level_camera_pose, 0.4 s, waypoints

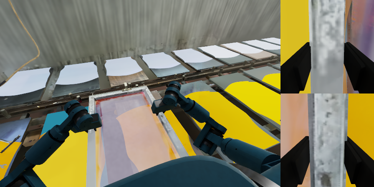R 131 617 543, -10 95 30, 95 0 30, 36. L -286 616 411, -9 95 30, 96 0 29, 36. Base. Head -20 40. Camera 698, 0 64 77, 100 0 0
R533654386490595530595500530036 L428654353491595530596500529036 B500500500 E500500

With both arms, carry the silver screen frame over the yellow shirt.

R533654386491595530595500530000 L429654353491595530596500529000 B501480503 E501500
